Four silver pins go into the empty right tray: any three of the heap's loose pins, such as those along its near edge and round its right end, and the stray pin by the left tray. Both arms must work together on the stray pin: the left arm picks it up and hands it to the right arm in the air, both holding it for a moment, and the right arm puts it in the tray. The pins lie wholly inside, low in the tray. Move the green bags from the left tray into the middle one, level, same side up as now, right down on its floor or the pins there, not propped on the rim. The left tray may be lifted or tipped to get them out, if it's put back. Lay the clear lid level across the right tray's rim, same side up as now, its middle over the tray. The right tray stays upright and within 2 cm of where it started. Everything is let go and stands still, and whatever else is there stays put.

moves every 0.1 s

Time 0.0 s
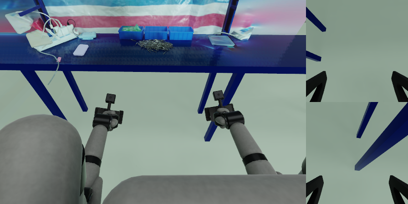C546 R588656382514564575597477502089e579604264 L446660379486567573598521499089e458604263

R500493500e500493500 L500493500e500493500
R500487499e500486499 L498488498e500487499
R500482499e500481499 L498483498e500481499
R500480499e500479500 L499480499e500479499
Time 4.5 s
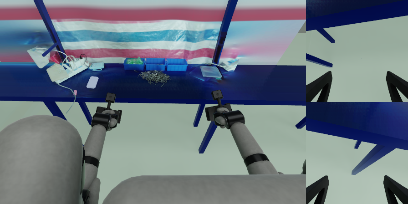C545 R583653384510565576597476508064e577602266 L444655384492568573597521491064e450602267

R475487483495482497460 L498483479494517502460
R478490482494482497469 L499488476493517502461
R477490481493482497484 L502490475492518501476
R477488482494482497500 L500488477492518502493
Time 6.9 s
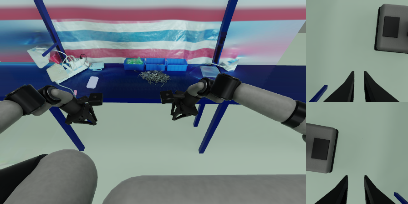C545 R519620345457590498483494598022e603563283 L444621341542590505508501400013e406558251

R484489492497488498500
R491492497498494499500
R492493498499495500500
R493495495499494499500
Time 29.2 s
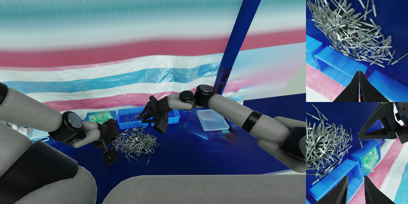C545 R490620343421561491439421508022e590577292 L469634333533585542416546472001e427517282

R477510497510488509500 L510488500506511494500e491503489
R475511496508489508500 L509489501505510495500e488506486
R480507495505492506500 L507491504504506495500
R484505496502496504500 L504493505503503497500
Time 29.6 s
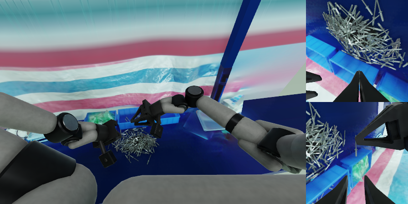C545 R482623342417555487446416492022e580582293 L471631332543581541416552484001e424518279

R487506498 L501495504
R488508496 L501496503e490507487
R490507495 L502496504e488509485
R491507496 L500495506
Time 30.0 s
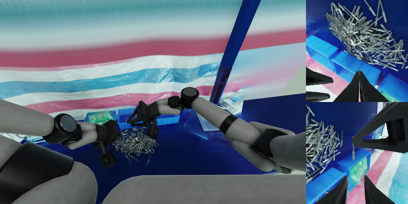C545 R479624342417554487447416492022e577583294 L472631332544580541417554484001e421521276

R491507496 L499495506
R491507496 L500497504
R491506496500499501500 Le491509488
R493506496 Le490510487
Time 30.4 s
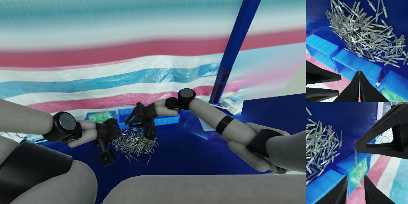C545 R477626342416553487447415491022e575584294 L472630333544580542417554486001e420521274

R495504496
R497503496
R498503497
R498503497
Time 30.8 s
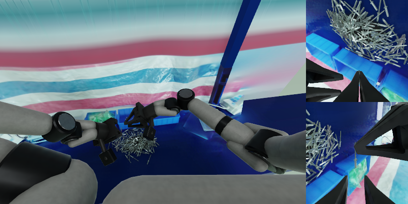C545 R476626342416553487448415491022e574584294 L472630333544580542417554486001e419522273

R498503497
R498502497
R499502498
hold
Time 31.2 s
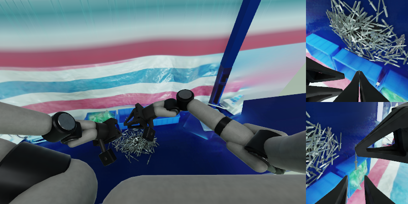C545 R476627341416553487448415492022e574584294 L472630333544580542417553486001e419522273

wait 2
R495504499
R491506497
R492505496
R494505498
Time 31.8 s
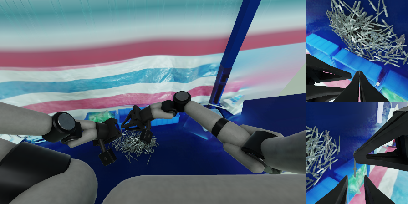C545 R473628340416553486448415491022e572585293 L472630333544580542417553486001e419522273

R495505500
R494505499
R494504498
R495504499
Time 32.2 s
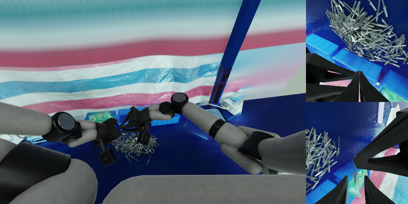C545 R471629339416553486448415491022e571586293 L472630333544580542417553486001e419522273

R494505500
R496504501
R498501500
R500501501500501500479
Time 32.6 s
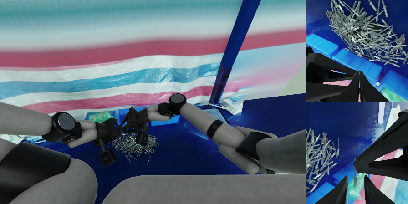C545 R470630339416553486448415491015e569586293 L472630333544580542417553486001e419522273

R500501501500501500479
R501501500500500500492
hold
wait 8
L500501500500500500520
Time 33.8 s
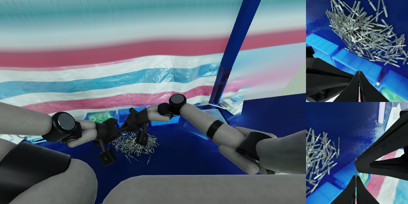C545 R470631339416553486448415491001e569586293 L472630333544580542417553486004e419522273

L500501500500500500520
L500501500500500500512
R500502501
R500502501
R501502500
R501502500 L492489495500498500500
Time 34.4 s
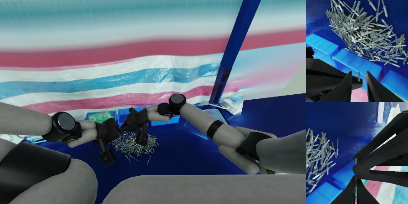C545 R469630339416553486448415491001e569586293 L471630332543580541417553484019e419521272

R501502501 L484477491499497501500
L488473496500498500500
R512502508499505494500 L486480509499493501500e500486487
R522502516497509488500 L483490510494486500500e494497485
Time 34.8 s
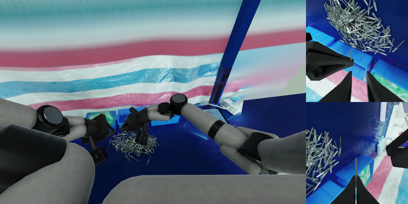C545 R472631340418557489443418495001e571585293 L464623331538583541418551475019e421512269

R529502521497511485500 L483497514492483500540
R530503521497510484500 L483499517492483501540
R528502519497510485500 L484501517492483500535
R528502520497510485500 L485501517492484500516
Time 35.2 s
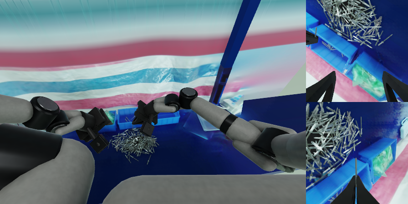C545 R483632349432573497427432509001e578581294 L456623336527588538427545448066e419514266

R528502519497510485500 L485501516492484501506
R528501520497510485500 L486502515492483500500
R528500519497510486500 L485504514492483500500e491521493
R528500519497510486500 L484505515492483501500e491524493
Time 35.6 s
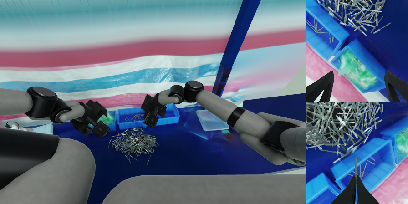C545 R494632357449586502417450524001e582577296 L449623343517593532440536428069e416520265

R528501519497510485500 L485505515492482500500
R527500519497510485500 L484505514491482500500
R527500519496510486500 L483507512491482500500
R528502519496511486500 L484508511491482500500
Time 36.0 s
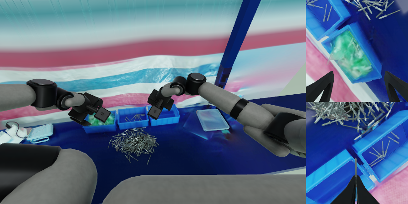C545 R506633364469595504413470538001e583572299 L443623350509596526460527412069e415528265

R527501519497511485500 L484510509490482500500
R524498519497510486500 L483511508489483501500
R524499520497510486500 L483510509490484502500
R526503521497510485500 L484508511490484502500
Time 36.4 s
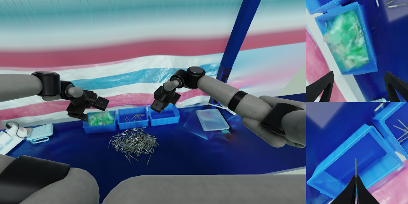C545 R517635371490599501415491552001e580568302 L435625355504599514484515402069e418530272

R520515516498508489500 L485508510490484501500
R512524513499506493500e480493509 L486508510491485501500
R506521508499504496500e484494507 L491507506494490501500
R501523504 L494514504495492501500e515499521
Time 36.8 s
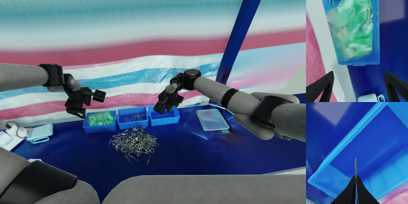C545 R524644375501600499419501559001e573566305 L430627359501600505502505400069e423530280

R495527504 L494520505494491501500e518502525
R495526501 L493518506496493502500
R497515498 L499527501498497500500
R496503500 L503535498
